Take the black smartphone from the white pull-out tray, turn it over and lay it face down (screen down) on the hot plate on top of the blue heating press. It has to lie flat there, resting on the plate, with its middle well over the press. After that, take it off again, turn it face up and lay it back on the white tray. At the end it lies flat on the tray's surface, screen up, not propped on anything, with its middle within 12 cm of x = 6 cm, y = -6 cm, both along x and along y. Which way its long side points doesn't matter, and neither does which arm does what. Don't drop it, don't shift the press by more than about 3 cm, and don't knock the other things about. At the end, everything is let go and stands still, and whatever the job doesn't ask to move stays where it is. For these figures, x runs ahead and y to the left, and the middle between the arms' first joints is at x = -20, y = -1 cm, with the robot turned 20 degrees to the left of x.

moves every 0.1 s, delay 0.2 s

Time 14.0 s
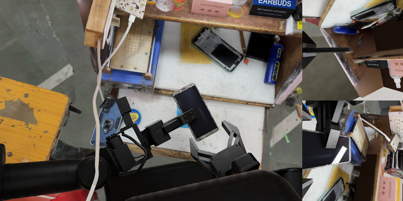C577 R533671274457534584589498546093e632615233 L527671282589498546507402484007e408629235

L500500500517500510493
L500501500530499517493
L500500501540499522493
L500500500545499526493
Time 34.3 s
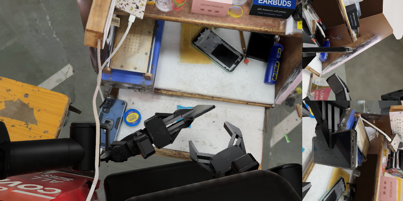C577 R533672273457534584589498546098e630616243 L527671283589498546546513412007e412626244

L501500496452501472493
L502498496453501473493
L501497497471501483493
L501494498475501483493
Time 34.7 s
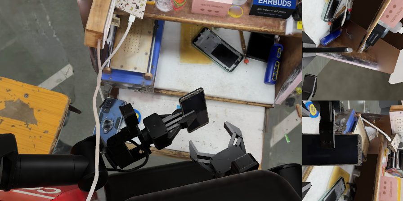C577 R533672273458534584589498546098e630616243 L526672283589499547536437431007e412630241

L500497500465501479493
L500496499469500482493
L501493500479500486493
L501495500490500492493
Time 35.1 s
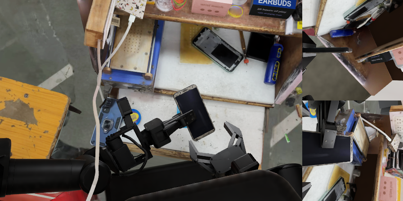C577 R533672273458534584589498546098e630616243 L526673282589500546516406469007e410629238

L500496501498500498493
L500497500
L500498500
L500498500
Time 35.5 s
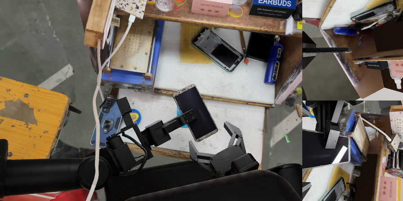C577 R533672273458534584589498546098e630616243 L527672282589499546508402483007e409628237

L500498500
hold
R500501500500500500484
R500502500500500500484
R500503500500500500488
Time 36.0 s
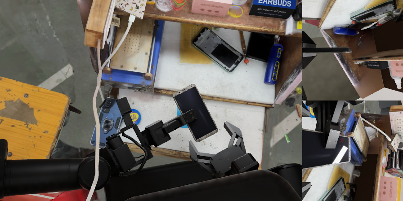C577 R533672273457534584589498546097e630616243 L527671282589499546508402483007e409628237

R499503500
R499502499
R499501500500500500468
R500501500500500500468
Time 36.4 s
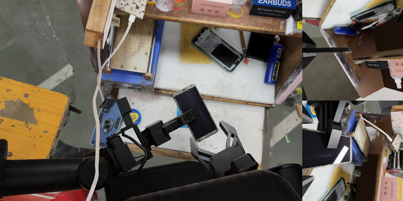C577 R533673273458534584589498546083e630616243 L527671282589499546507402483007e408628237

R500501500500500501476
R500501500500501500481
R500501500499501500481
R500500500499500500481
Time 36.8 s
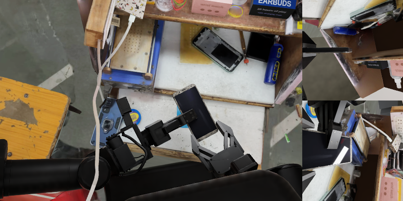C577 R532673273457534584589498546070e630616243 L527671282589499546508402483007e408628237

L500500501499500499540
L500499501499500499540
L500501501499500500539
L500502500499500500519
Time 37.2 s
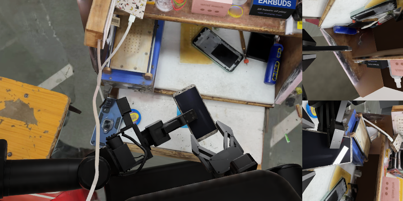C577 R532673273458535584589498546070e630616243 L527671282589498546507402483024e408628237

L500502500500500500507
hold
hold
hold
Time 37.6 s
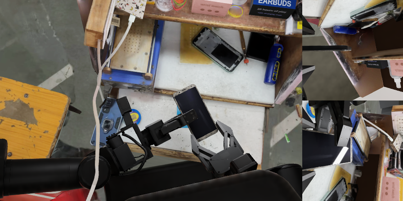C577 R532673273458535584589498546070e630616243 L527671282589498546507402483052e408628237

hold
L486502497500501501500e491491498
L455503491501503502500e472472494
L429502489501503503500e460456487
L437500493e467462486
L470498498e485481493
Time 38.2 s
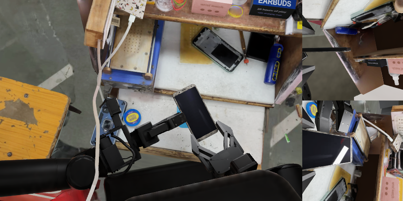C577 R532673273457535584589498546070e630616243 L516671280590498543506402482052e403623236

L494498499
hold
hold
hold
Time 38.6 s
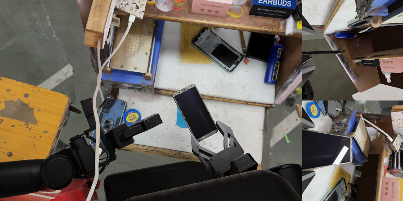C577 R532673273457535583589498546070e630616243 L504671280590500543508402482053e396614233

hold
R500503500e500501500
R501510500500497499490e500499500
R503521501500492498490e502497500
R508530501500489498490e503495501
R514537502500487496490e503494501
R519542501499485495490e503494501
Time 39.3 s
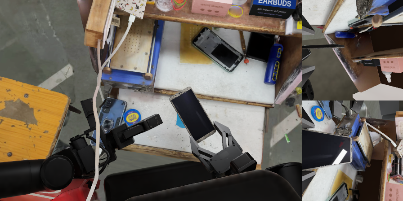C577 R532678273451535580585499553070e630615243 L504671279590500543508402482053e395614234

R525542502499484495490e504493501
R532541501499483495490e504493501
R537538501499483494490e504492500
R541534500499484494490e504492500
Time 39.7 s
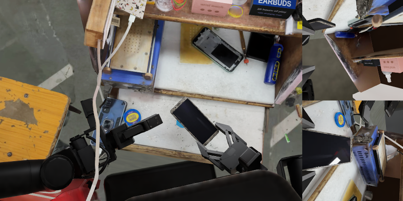C577 R539693272435539565570496572070e631613243 L504671279590500543508402482053e395614234

R541528499498485494490e503493500
R540523499498486494490e503493500
R536517499499489495490e503494500
R529512500499492496490e502496500
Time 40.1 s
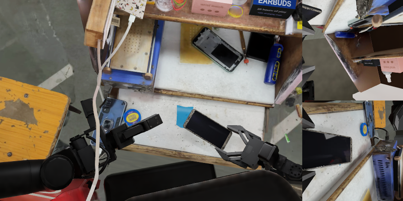C577 R553706270424545546550495587070e633610243 L504671279590500543508402482053e395614234

R518507500499495497490e501497500
R508502502e501499500
R502500501
hold
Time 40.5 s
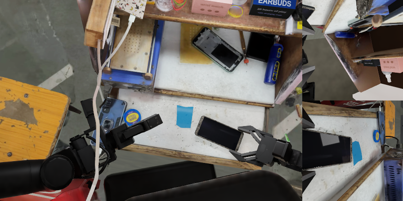C577 R563710269422550537540494592070e634608243 L504671279590500543508402482053e395614234

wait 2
R501504501
R501507501
R500508500
R500506500
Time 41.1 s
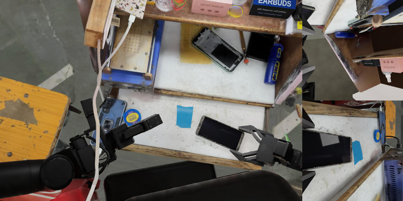C577 R563710269422550537540494592070e633609243 L504671279590500543508402482053e395614234

R500504501
R500502501
R500501500500501500515
R500501500500501500515
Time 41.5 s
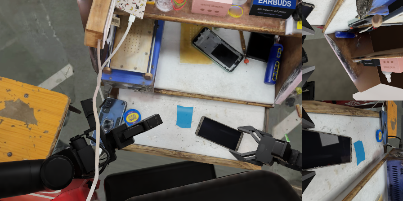C577 R563712269422550537539494592070e633610243 L504671279590500543508402482053e395614234

R500501500500500500529
R499501500500500500521
R500495501500500500513
R500489500
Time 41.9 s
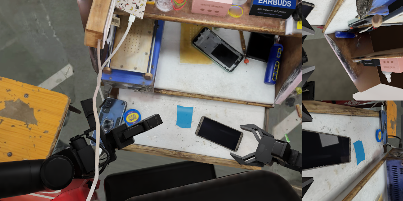C577 R563712269422550537540494591092e633610243 L504671279590500543508402482053e395614234

R501490501
R502489500
R502487500
R503486500
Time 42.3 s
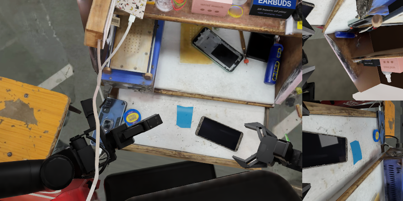C577 R563709269422550537540495591100e634607243 L504671279590500543508402482053e395614234

R503485500
R503485499
R503486499
R502486499
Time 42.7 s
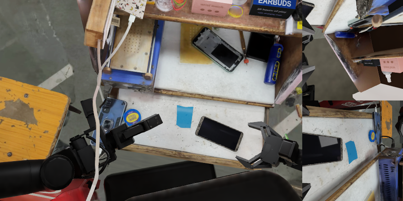C577 R564703268422550537540495591100e636602242 L504671279590500543508402482053e395614234

R502491500
R501496501
hold
hold
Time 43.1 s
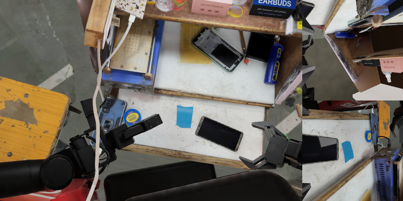C577 R565699268422550537540495591100e638598240 L504671279590500543508402482053e395614234

hold
hold
hold
hold
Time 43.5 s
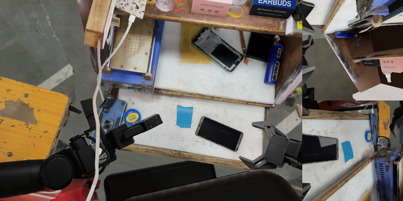C577 R565699268422550537540494591100e638598240 L504671279590500543508402482053e395614234

hold
hold
hold
hold
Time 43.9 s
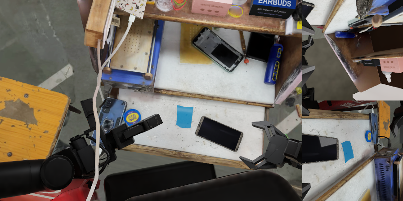C577 R565699268422550537540494591100e638598240 L504671279590500543508402482053e395614234

hold
hold
hold
hold
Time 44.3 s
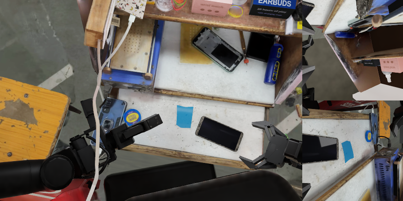C577 R565699268422550537540494591100e638598240 L504671279590500543508402482053e395614234

done
